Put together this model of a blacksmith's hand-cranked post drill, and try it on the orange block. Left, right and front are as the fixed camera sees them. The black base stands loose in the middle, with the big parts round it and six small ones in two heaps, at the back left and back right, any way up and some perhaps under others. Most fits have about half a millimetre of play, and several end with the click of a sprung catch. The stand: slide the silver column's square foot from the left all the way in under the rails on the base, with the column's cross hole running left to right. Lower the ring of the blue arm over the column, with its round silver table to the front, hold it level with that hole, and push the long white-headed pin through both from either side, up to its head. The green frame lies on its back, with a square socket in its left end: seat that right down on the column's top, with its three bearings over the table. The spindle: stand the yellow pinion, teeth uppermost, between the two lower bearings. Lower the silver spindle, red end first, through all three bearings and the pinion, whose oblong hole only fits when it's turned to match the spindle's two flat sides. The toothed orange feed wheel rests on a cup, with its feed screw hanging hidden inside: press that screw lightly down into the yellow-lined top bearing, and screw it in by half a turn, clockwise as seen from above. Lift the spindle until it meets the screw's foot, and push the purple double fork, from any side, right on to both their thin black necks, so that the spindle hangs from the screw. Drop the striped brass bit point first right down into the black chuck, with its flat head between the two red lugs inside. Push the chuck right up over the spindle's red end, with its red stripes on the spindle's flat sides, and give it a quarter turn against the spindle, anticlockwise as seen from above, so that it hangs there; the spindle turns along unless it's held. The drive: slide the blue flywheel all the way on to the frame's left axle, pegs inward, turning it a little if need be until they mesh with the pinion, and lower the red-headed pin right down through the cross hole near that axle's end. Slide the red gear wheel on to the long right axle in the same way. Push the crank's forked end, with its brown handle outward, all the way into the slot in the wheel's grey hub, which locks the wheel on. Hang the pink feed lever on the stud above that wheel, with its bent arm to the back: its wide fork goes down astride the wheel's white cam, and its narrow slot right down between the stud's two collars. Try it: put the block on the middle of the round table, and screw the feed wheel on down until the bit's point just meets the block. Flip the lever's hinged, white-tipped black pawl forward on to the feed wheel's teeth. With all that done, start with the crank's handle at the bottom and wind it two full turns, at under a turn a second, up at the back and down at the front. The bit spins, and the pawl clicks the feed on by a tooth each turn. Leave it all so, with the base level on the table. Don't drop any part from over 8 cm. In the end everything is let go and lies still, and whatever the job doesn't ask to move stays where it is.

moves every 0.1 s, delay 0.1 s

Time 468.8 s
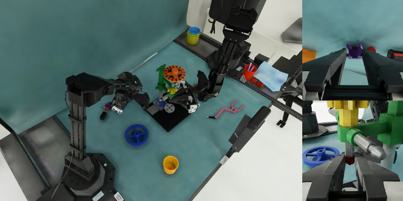C554 R518681382404493473473498596009 L453705394441580510485502401020

R501499499 L495507496498499501489
L495507495498499501489
R501499499 L495507496
L496507495
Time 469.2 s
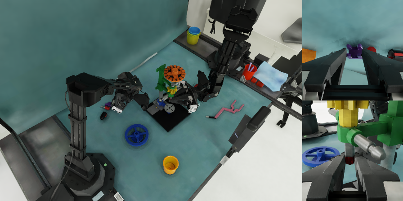C554 R518681382404493473473497596009 L452706394441580511485502401020

L497506496
L496506496
L496506495
L496506495
L496506495
L497506496
L496506496
R501499499500502500500 L501492499499500500490
R502500499500505500500 L505477501501501499490
R503500499500506500500 L507469504
R503501499500508500500 L506461497504498498490
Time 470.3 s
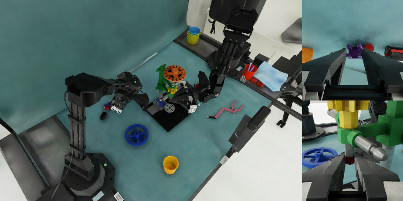C554 R518680382403492477477497597009 L452702393440580509485500401020

R502501499500509500500 L504461486503496498490
R502501499499508500500 L502466482502496499490
R502501499499509500500 L504469476502492498490
R502502499500511499500 L504469472502488498490
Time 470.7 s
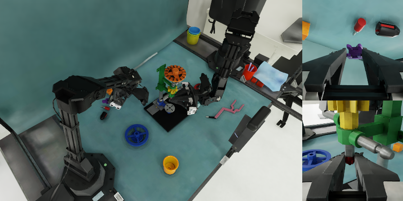C554 R518680382401491489489498599009 L452691388441580506493503400020

R502501499500510499500 L504471473502488497490
R502501499500512500500 L508472476503485496490
R502501499499514500500 L511472478504482496490
R502501500499516500500 L511477482503480497490
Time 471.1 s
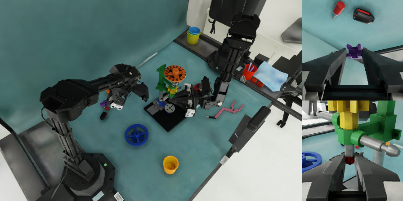C554 R518680383400491504505498600009 L453682379443582496514506401020

R502502500499516500500 L511481487501479497490
R503501499499516500500 L513486492500478498490
R503501499499516500500 L514489496499478499490
R502501500499517500500 L514494502498478500490
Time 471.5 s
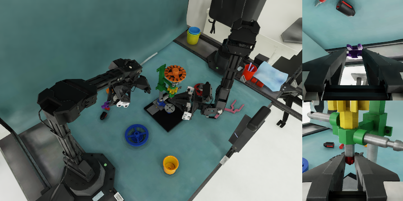C554 R518680383404491525525498597009 L456677375447583482541506409020

R501501501499517499500 L514497506497479500490
R500501502499517499500 L515501511496479500490
R500501503499517500500 L516503514496480500490
R500500502499516500500 L517506520496479501490
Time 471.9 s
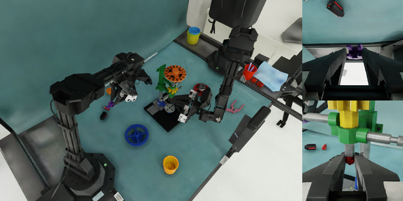C554 R519681384411491545545498589009 L461678378453581465563503423020

R500500501499516500500 L520508524497479501490
R500500501499513500500 L520512529497480501490
R500499500499511500500 L521515532498482500490
R499499500499508500500 L517512527499486500490
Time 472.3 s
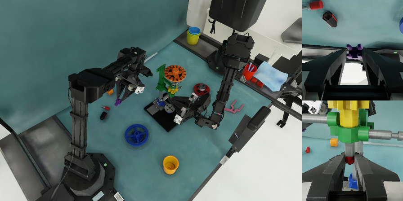C554 R519681384420491560560499580009 L467683387462578450581502441020

R499499500499506500500 L516513527500488499490
R499498500499504500500 L517515530501489498490
R499497500499503500500 L518518533502489498490
R499497499 L512511523502492499490
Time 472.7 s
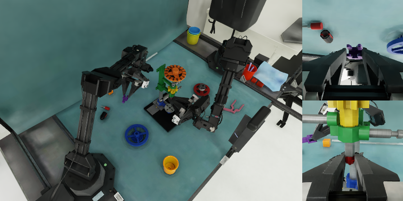C554 R519681385424491564565499576009 L472689395468577445588502452020

R499494499499502500500 L510512519503494498490
R499492499 L510512519504495498490
R498490499 L509513519504496498490
R498489499498501501500 L509510517503497498490
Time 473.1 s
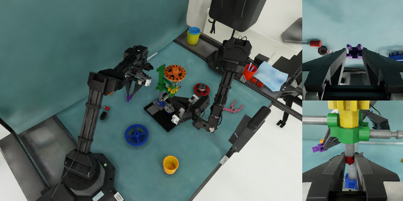C554 R520680385425492566566498575009 L475697403473579444591502460020

R498489499 L506504512503498498490
R498490499 L504503506
R498491498498499501500 L502503503
R498491498 L501504502501500500490
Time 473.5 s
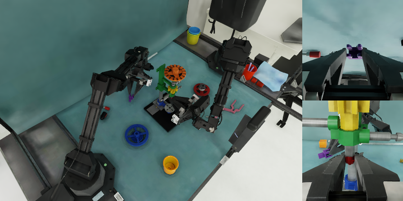C554 R520680385426492567567498574009 L476700405475580445592502461020

R497491498 L500505501
R497491498 L500505500
R498491498499499501500 L500504501
R497491498 L500504500
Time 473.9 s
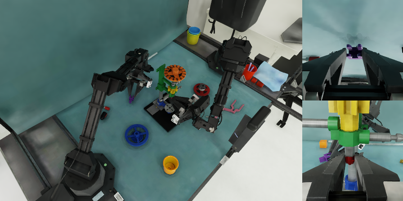C554 R519679384426491566567498574009 L476703405475579445592502461020

R498493499 L501502500
R499497500
L500497501
L501496500
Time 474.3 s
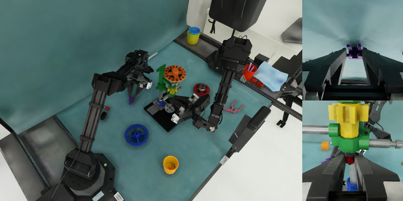C554 R519678384425491566566499575009 L476705405475579445592502461020

L501496500
L501496500
L500496501
L500496501
L501496501
L501496501
L500496501
L500497501
L500497501
L500498500
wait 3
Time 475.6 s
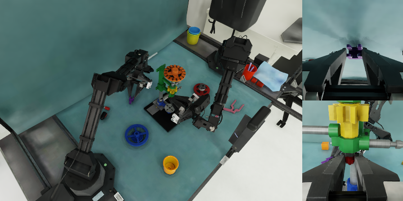C554 R519678384425492566566499575009 L476704405475580445592502461020

hold
L500503500
L499505500
L499504500
L499504500
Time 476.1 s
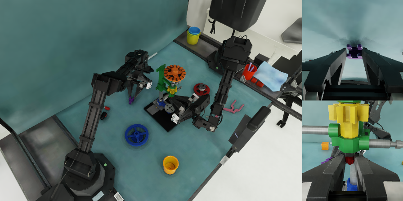C554 R519678384425492566566499575009 L476705405475580445592502461020

L500503500
L499502500
L500502500
L500502500
L500502500
L500502500
hold
L500502500
hold
L500502499
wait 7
L499502500
hold
hold
hold
hold
hold
hold
L500500500500500500516
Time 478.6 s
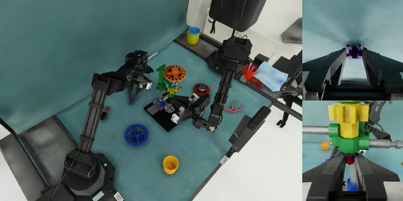C554 R519678384425492566566499575009 L475705405475580445592502461020

L501499500500500500516
L501499500500500500512
hold
L502483502501500499500
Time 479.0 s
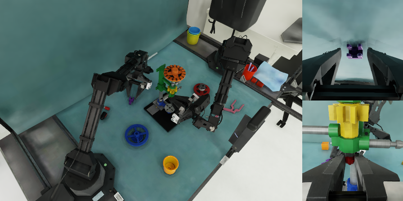C554 R519678384425492566566499575009 L475705405475580445592502461034

L504466503502500498500
L502460500506501496500
L501460496510501494500
L499470494515500491500
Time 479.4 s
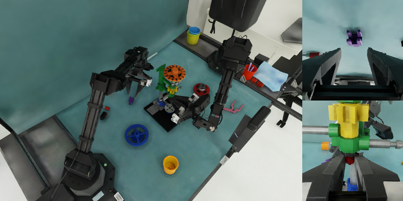C554 R519678384425492566566499575009 L476697404477582448592501461035

L499479492518499489500
L498486493521498488500
L498489493521498488500
L498492493521498488500
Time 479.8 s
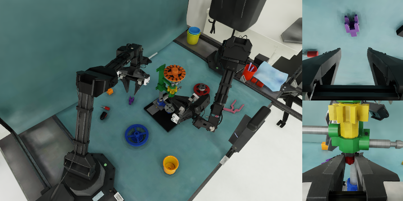C554 R519678384425492566566499575009 L475693402489594467593498463035

L499493492521497489500
L498495493522497489500
L498496493522496490500
L499497493522496490500
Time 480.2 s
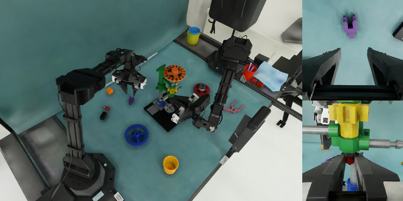C554 R519678384425492566566499575009 L475691399502600492594495465035

L499497494522496490500
L498498493521496491500
L498499493521496491500
L500499493522497491500
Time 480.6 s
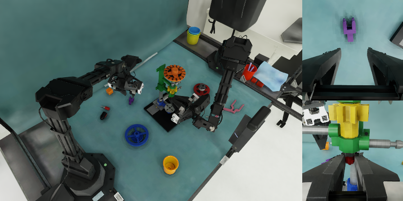C554 R519678384425492566566499575009 L474690397513598517595493468035

L502500492522497492500
L501501492522497493500
L501502491522497493500
L501502491522497493500
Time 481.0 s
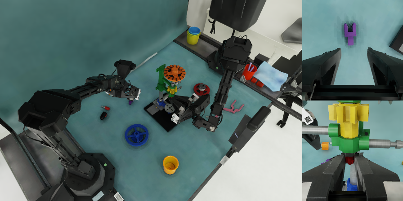C554 R519678384425492566566499575009 L473690394519590540595493470035

L501502491522497493500
L501504491521498494500
L501504490521499495500
L500507490520499497500
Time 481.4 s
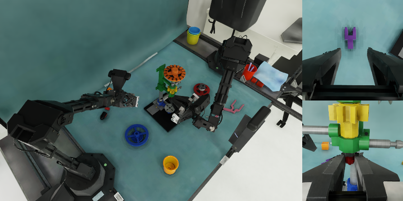C554 R519678384425492566566499575009 L472690392524574563596492472035

L499510490518498498500
L498511491517498498500
L498514491516499499500
L500514494514499501500
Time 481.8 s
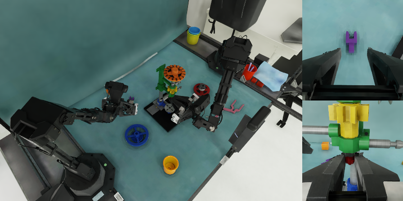C554 R519678384425492566566499575009 L471691389525554581596496473035

L501515496512500502500
L501516498507501502500
L500515500502501502500
L500514501
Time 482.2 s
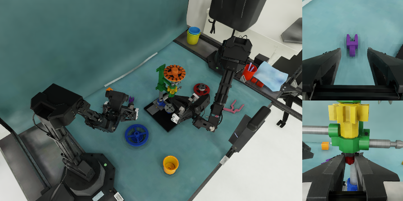C554 R519678384425492566566499575009 L472694389524544586596500473035

L499512503500500501500
L499510505
L499510505
L500507504
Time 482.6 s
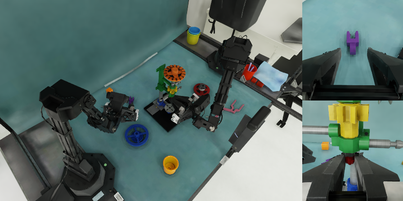C554 R519678384425492566566499575009 L472697391524545586596500473035

L499506501
L500504500
L499503500
L499504500
L499504500
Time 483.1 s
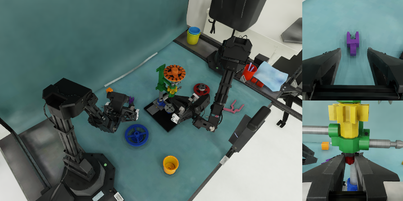C554 R519678384425492566566499575009 L472698391524544586596500473035

L499503499
hold
hold
hold
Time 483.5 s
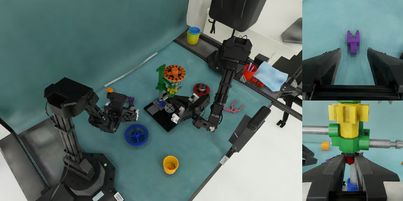C554 R519678384425492566566499575009 L472698391524545586596500473035

L500502502
L501504504501499500500
L501503506
L502503506
L503504505
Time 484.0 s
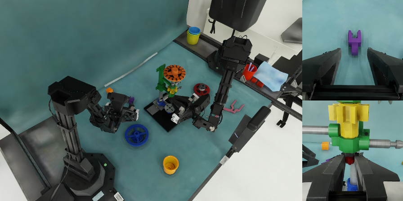C554 R519678384425492566566499575009 L472700393523544587597501474035

L503503505
L502504505
L502504506
L501504505
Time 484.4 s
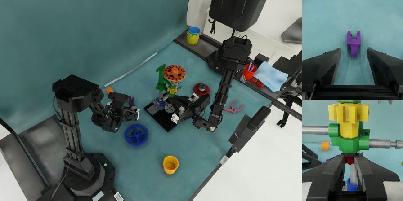C554 R519678384425492566566499575009 L473701394523544587597501474035

L501504505500499500500
L501505506
L501504505
L502503505501499500500
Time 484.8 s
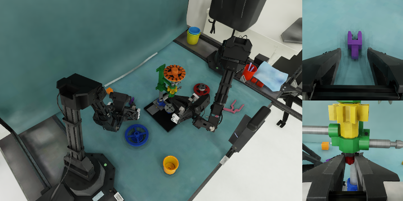C554 R519678384425492566566499575009 L473703396523544587597501474035

L502504506
L502503505
L503503504
L502504503
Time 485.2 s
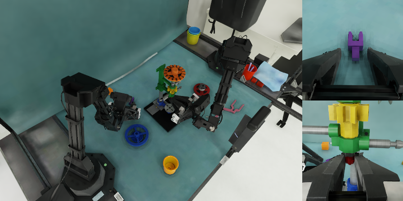C554 R519678384425492566566499575009 L473705398522544587597501475035

L502504501
L502504500
L502502500
L501502499
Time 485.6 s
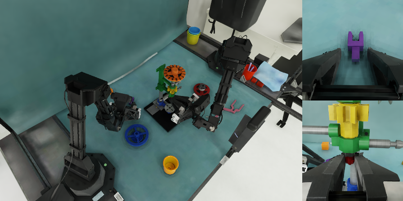C554 R519678384425492566566499575009 L473706399521543588597501476035

L502502498
L502502499
L502501499
L500500500500500500500
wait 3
L500500500500500500465
L500500500500500500465
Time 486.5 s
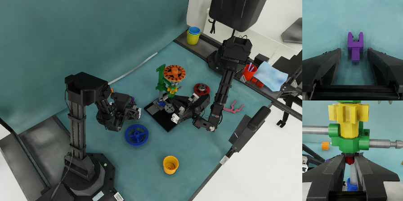C554 R519678384425492566566499575009 L473706399522543588597501476028

L499500500500500500479
L500500500500500500492
L500500500500500500492
L500500500500500500492
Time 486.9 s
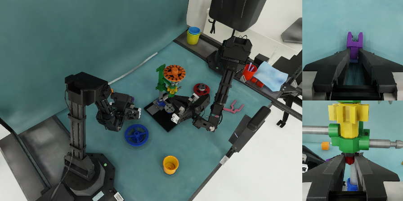C554 R519678384425492566566499575009 L473706399521543588597501476009

hold
L498489497499500501492
L495478494
L503462490500502500492
L510453486500504498492
L521448478501509497492
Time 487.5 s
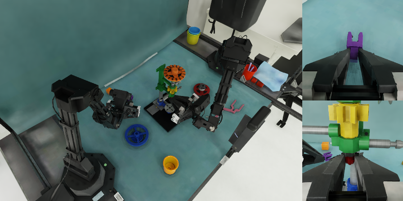C554 R519678384425492566566499575009 L473696396522545587597500475009

L530448471502514496492
L534451466502516496492
L534454464502517495492
L537452465503518495492
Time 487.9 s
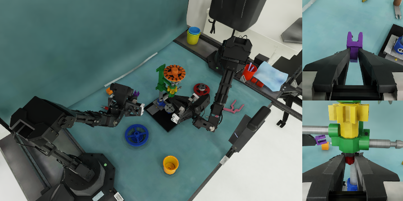C554 R519678384425492566566499575009 L484679386539541582591496459009

L538450467504518495492
L539453465504519497492
L539453465503519498492
L538453466501519500492
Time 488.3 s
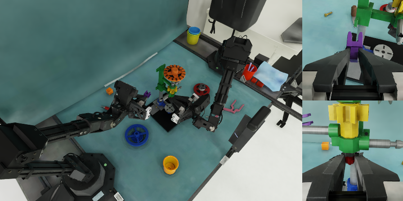C554 R519678384425492566566499575009 L495666375556538574581494442009

L537453467500519502492
L529462480497514508492
L522471491495510513492
L513482509495502512492
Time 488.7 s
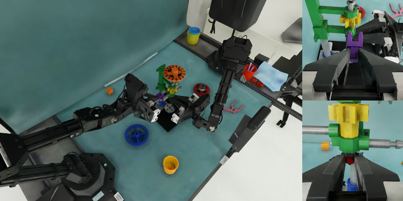C554 R519678384425492566566499575009 L506653365566547559568497426009

L509489518497498509492
L507494521498497506492
L505494518499498504492
L506493516
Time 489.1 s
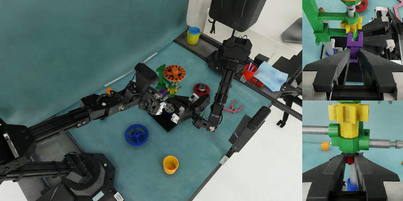C554 R519678384425492566566499575009 L508652369560555558569500428009

L508492513
L510491510
L510492510
L510492509
